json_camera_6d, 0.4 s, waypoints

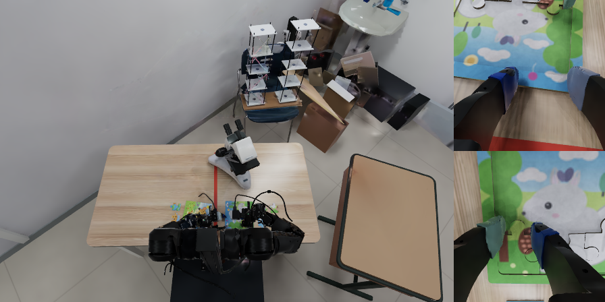R 78 368 1299, -35 47 81, 3 -86 51, 23. L -5 370 1307, 87 15 46, 12 86 -50, 40. Camera 1329, 1 -51 -86
{"right": {"position": [0.078, 0.368, 1.299], "rotation": [-0.936, -0.207, -0.286, 0.033, -0.858, 0.513], "gripper": 0.023}, "left": {"position": [-0.005, 0.370, 1.307], "rotation": [0.473, -0.496, -0.728, 0.121, 0.856, -0.503], "gripper": 0.040}}

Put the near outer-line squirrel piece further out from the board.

{"right": {"position": [0.080, 0.369, 1.300], "rotation": [-0.938, -0.206, -0.280, 0.035, -0.857, 0.514], "gripper": 0.021}, "left": {"position": [-0.023, 0.389, 1.320], "rotation": [0.561, -0.467, -0.683, 0.103, 0.859, -0.502], "gripper": 0.040}}
